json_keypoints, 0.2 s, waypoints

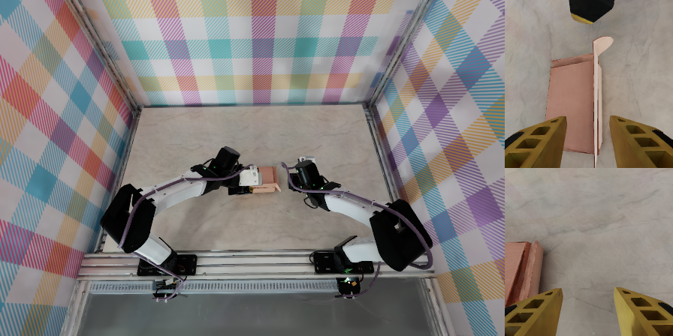R 306 -178 72, 67 10 -74, 5 -100 -9, 48. L 273 14 111, 26 -60 -76, -95 -5 -29, 41. Camera -162 0 963, 50 0 -86, -1 -100 -1
{"right": {"points": [226.1, -189.3, 160.7, 304.7, -143.9, 75.2, 308.1, -211.3, 69.4]}, "left": {"points": [241.4, 86.0, 201.9, 243.7, 12.8, 102.1, 301.9, 15.6, 120.0]}}

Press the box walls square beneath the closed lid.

{"right": {"points": [226.1, -189.4, 160.7, 304.8, -144.1, 75.2, 308.2, -211.6, 69.4]}, "left": {"points": [242.4, 86.0, 178.9, 240.2, 13.8, 78.2, 299.9, 15.9, 94.5]}}
